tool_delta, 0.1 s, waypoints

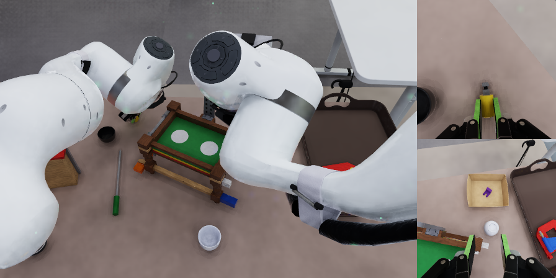R 99 522 509, 26 82 52, 96 -14 -26, 42. L -230 724 672, -35 90 25, 58 0 82, 20. Camera 743, 0 78 63, 100 0 0

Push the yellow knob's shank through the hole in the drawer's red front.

R499491493499501501540 L504495491500499499480
